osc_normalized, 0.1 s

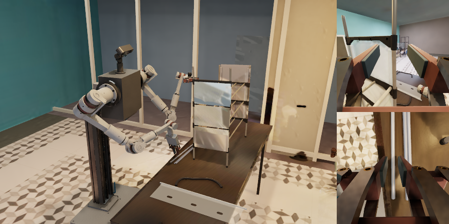R 311 237 48, 9 38 -92, 98 -21 1, 19. L 402 310 599, 42 -90 14, -90 -43 -5, 50. Camera 944 -1679 1114, -32 88 -34, 94 34 0

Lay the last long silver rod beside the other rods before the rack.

[-0.010, -0.073, 0.082, 0.000, 0.000, 0.000, 0.49, 0.000, 0.000, 0.000, 0.000, 0.000, 0.000, -0.29]
